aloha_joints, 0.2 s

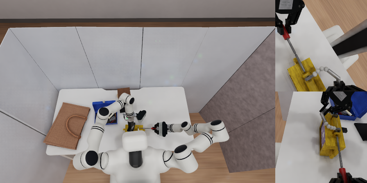R joints 39 58 6 102 -21 3 -124, 271 -154 103, 25 55 -80, 96 -5 26, 13. L joints -89 -107 -29 -34 66 -86 76, 239 23 128, -43 -6 -90, -80 49 35, 8. Camera -106 12 1395, 49 -3 -87, -3 -100 2
[-1.548, -1.859, -0.511, -0.595, 1.146, -1.509, 1.331, 0.14, 0.686, 1.010, 0.113, 1.782, -0.374, 0.052, -2.158, 0.22]

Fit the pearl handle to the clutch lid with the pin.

[-1.545, -1.872, -0.510, -0.577, 1.147, -1.508, 1.342, 0.00, 0.686, 1.013, 0.112, 1.779, -0.372, 0.053, -2.156, 0.00]
